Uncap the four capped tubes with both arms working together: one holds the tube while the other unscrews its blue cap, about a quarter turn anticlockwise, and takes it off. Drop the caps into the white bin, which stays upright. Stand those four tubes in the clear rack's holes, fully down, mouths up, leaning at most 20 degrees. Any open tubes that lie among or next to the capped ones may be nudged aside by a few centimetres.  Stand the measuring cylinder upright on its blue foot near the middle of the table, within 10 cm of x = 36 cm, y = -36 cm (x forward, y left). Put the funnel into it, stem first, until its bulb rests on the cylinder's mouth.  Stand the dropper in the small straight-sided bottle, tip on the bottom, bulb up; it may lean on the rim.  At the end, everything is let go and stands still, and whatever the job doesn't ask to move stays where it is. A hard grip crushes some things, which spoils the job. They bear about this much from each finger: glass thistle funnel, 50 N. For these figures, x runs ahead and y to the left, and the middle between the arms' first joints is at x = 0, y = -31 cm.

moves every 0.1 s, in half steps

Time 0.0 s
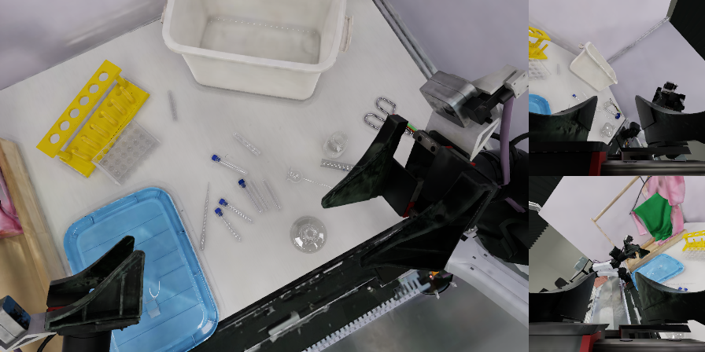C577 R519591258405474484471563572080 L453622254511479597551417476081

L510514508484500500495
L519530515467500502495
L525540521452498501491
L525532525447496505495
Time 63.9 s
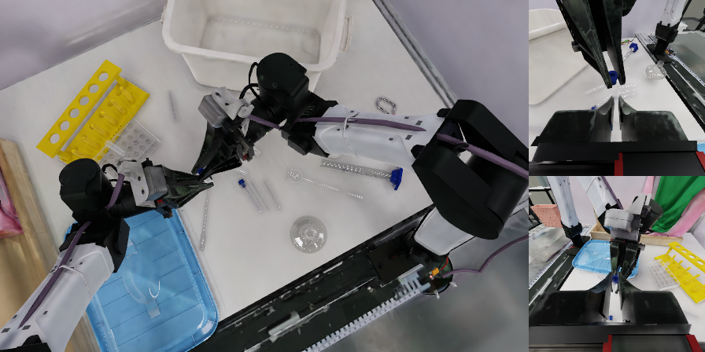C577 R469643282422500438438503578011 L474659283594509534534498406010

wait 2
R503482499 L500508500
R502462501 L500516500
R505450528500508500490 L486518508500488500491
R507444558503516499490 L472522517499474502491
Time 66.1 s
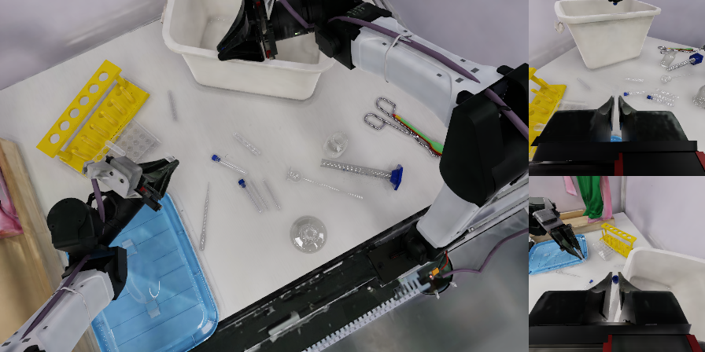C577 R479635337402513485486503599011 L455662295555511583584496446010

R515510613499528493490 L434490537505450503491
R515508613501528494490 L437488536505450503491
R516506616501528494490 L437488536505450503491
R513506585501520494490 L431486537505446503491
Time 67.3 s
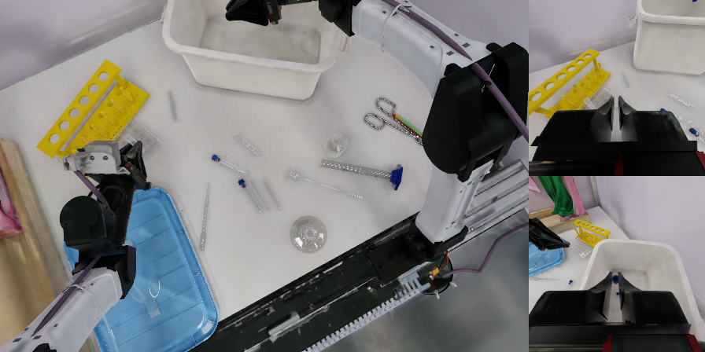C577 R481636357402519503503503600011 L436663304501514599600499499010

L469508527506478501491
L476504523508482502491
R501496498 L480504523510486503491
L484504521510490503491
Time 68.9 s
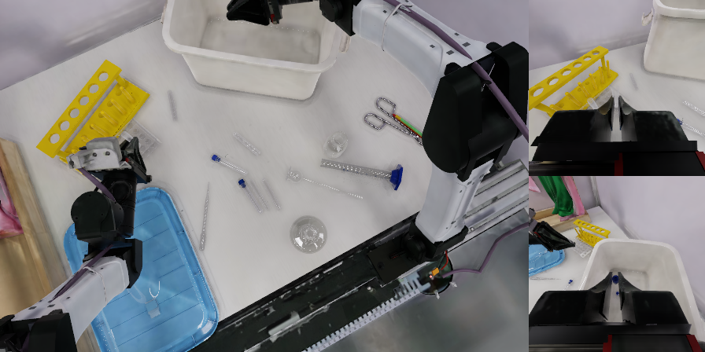C577 R482636357402518502503503600011 L432667308492511599600500508010

hold
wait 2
R500498500500500500517 L504502500
R500498500500500500517 L507502504
R500498500500500500516 L505506503
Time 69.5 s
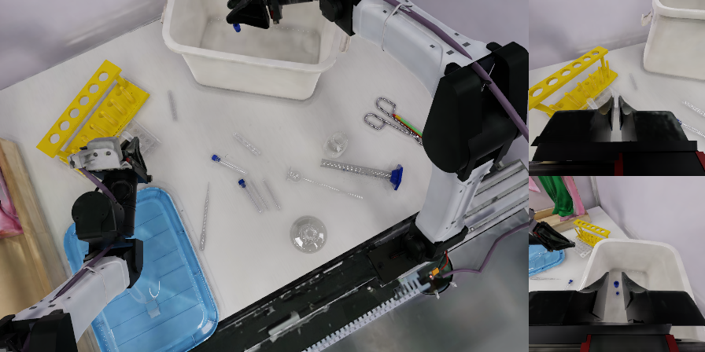C577 R482636357402518502503503600025 L432667308492511599600500508010

L504510502
L499516502
L497520501
L498522499
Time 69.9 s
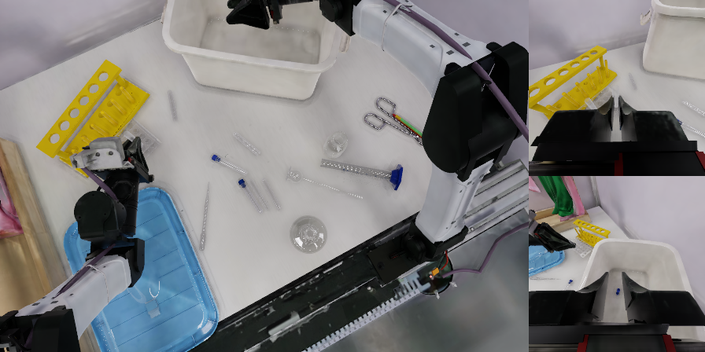C577 R482636357402518502503503600027 L433668308493511599600500508010

L498520499
L498520499
L498524499
L499530497
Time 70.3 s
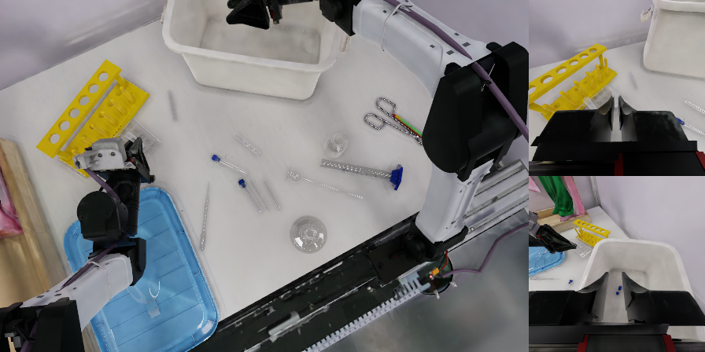C577 R482636357402518502503503600027 L433670308493511599600500508010

L499532497
L499528497
L499528497
L498532495
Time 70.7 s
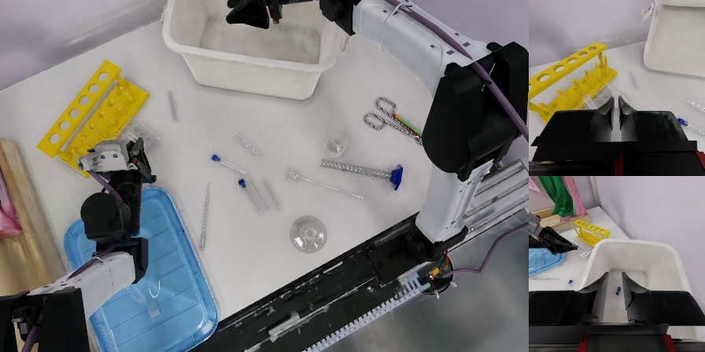C577 R482636357402518502503503600027 L433671309492509599600500508010

L498538495
L499538493
L500538491491500500491
L499536490491500500491
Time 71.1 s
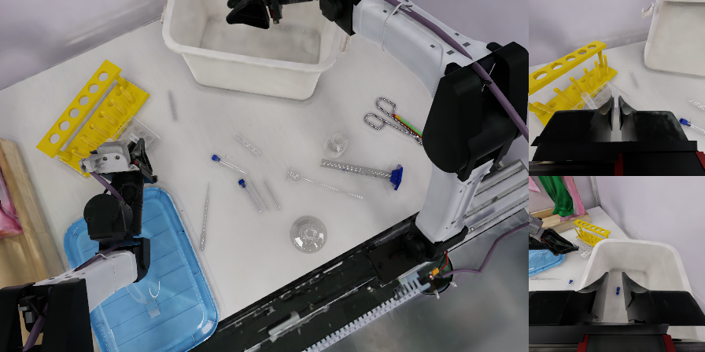C577 R482636357402518502503503600027 L433673309492508599600500508010

L500526491494500499491
L499522493494500499491
L499522493494500499491
L499518493
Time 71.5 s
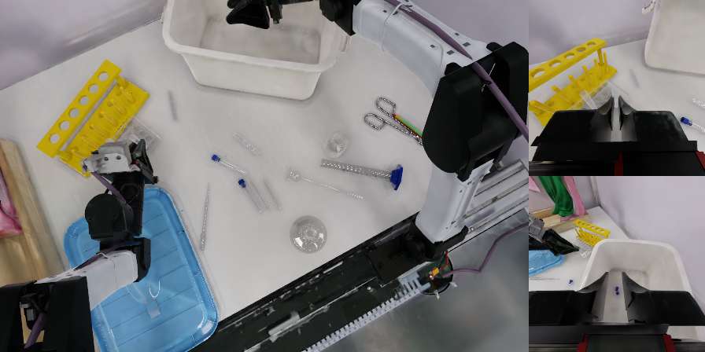C577 R482636357402519502503503600027 L433674309492509599600500508010

L499514493
L499512493
L499510493
L499510493
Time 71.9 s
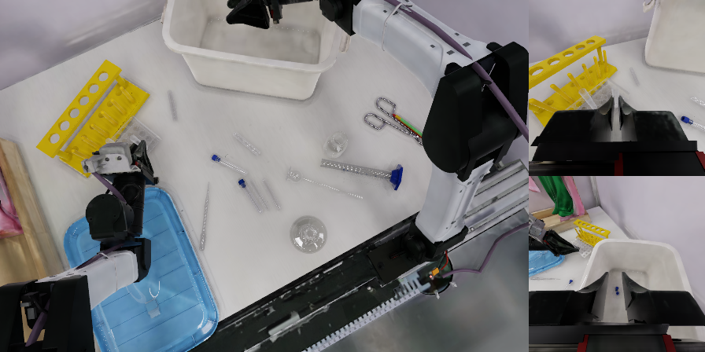C577 R482636357402519502503503600027 L433675308492510599600500508010

L500508496
L499504497
hold
hold
L500502500500500500514
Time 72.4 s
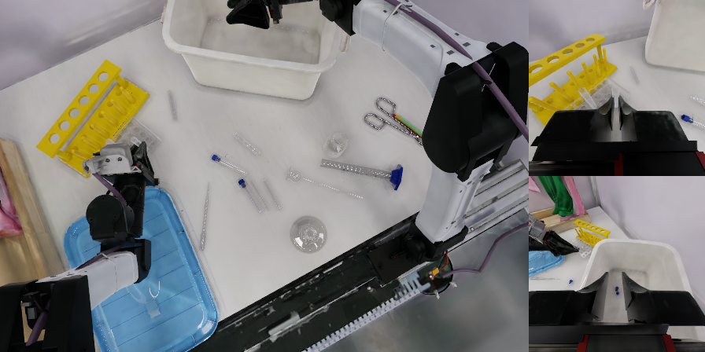C577 R482636357402519502503503600027 L433676308492510599600500508011

L500502500500500500514
L500502500500500500512
hold
hold
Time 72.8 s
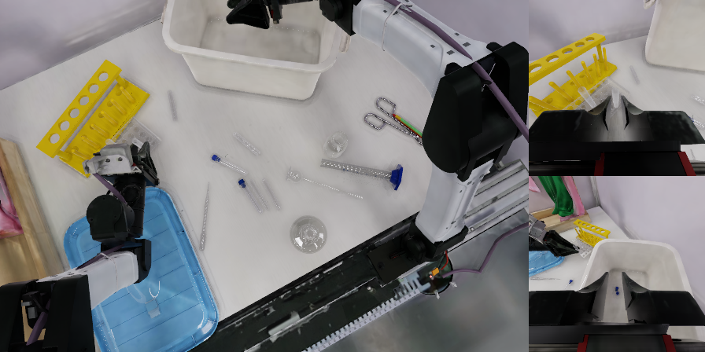C577 R482636357402519502503503600027 L433676308492511599600500508023

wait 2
L500472496
L499446493
L501416473
L503382458
L520396459494490494500
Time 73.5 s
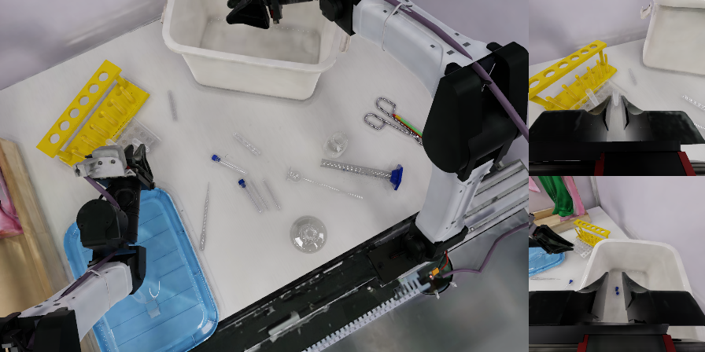C577 R482636357402519502503503600027 L433670305492512599600500508023

L536432467480480487500
L547488480464470478500
L552526488454466475500
L541526495454458475500
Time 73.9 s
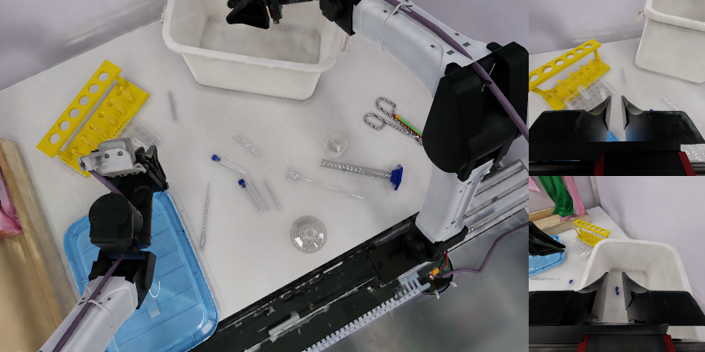C577 R482636357402519502503503600027 L442662301487521597599494514023

L531518494457454474500
L530508491459452475500
L534508489461452476500
L534516484458452477500
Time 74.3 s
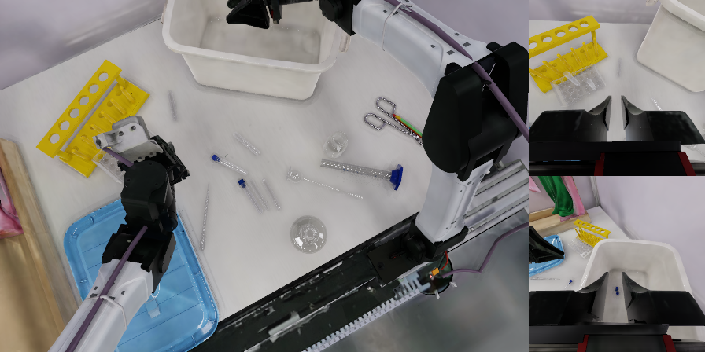C577 R482636357402519502503503600027 L451663303474542587592485536023

L536530481455454478500
L536538476451454477500
L535538474451454477500
L537530470453454478500
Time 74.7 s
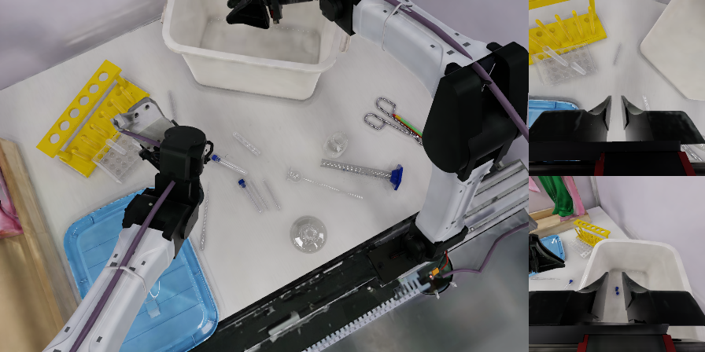C577 R482636357402519502503503600027 L459667305466562571582482555023

L537526466453456478500
L536524463452456480500
L537524461452458480500
L541522459450458479500
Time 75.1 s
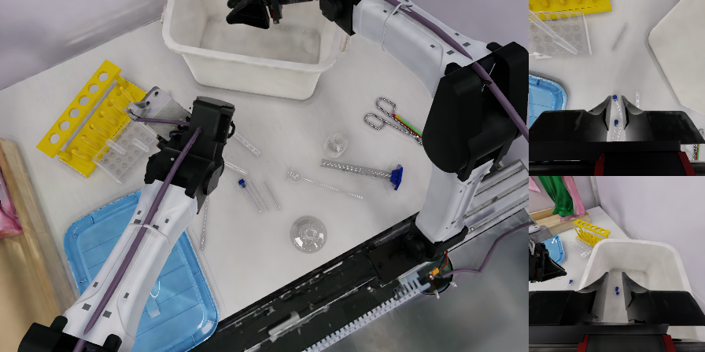C577 R482636357402519502503503600027 L466670306463577552568484572023

L547522453448460478500
L548522451447462475500
L546522445447464475500
L539524442446470470500
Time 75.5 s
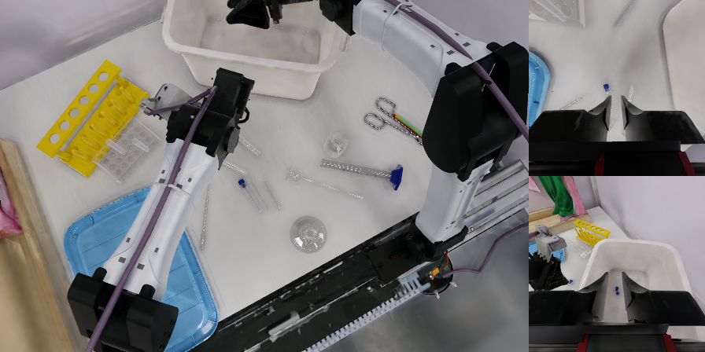C577 R482636357402519502503503600027 L473673307466588534554488583023

L535522441447474468500
L521514441456482476500
L510512444460488473500
L498510451464492473500
